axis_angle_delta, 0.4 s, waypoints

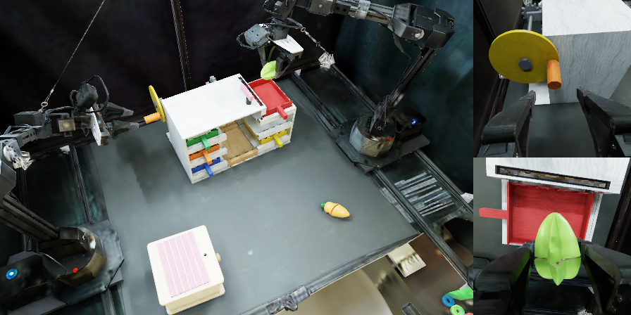R 218 -198 259, -4 23 -97, 99 17 0, 44. L 265 219 196, 5 -94 -34, -100 -4 -1, 48. Camera -447 227 889, 54 -25 -80, -43 -90 0

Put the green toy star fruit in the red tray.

right position: 2.1 0.0 -0.6; rotation: 0.21 0.27 -0.94 4.6; gripper: 3.7
left position: 0.0 0.0 0.0; rotation: 0.53 -0.79 -0.32 0.1; gripper: 4.8
